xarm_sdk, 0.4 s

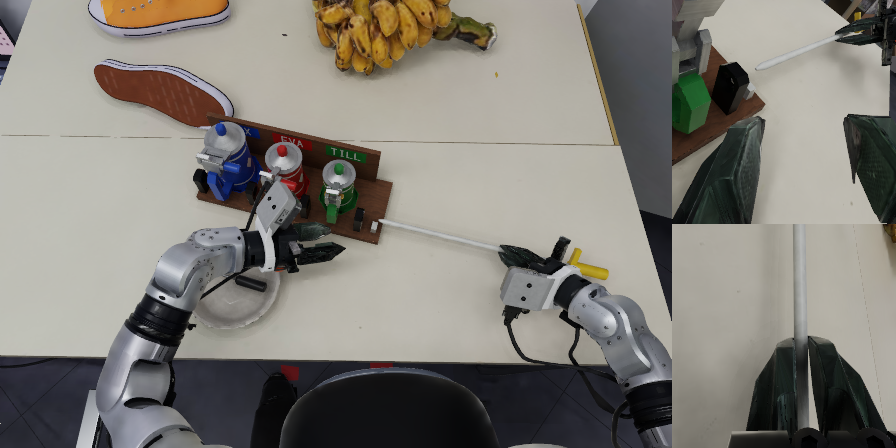R 287 -245 51, 71 42 -56, 68 -21 70, 8. L 303 23 96, 20 -91 -35, -82 -35 45, 44. Camera 79 30 678, 39 -2 -92, -5 -100 0
right.set_servo_cartesian([287.1, -244.8, 50.7, 128.5, -26.1, 101.4])
right.set_gripper_position(79)
left.set_servo_cartesian([303.4, 23.0, 96.2, 127.6, -55.1, -19.9])
left.set_gripper_position(454)

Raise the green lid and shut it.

right.set_servo_cartesian([288.5, -232.8, 49.3, 128.9, -26.7, 101.1])
right.set_gripper_position(0)
left.set_servo_cartesian([303.2, 22.8, 96.3, 127.7, -55.1, -19.9])
left.set_gripper_position(459)
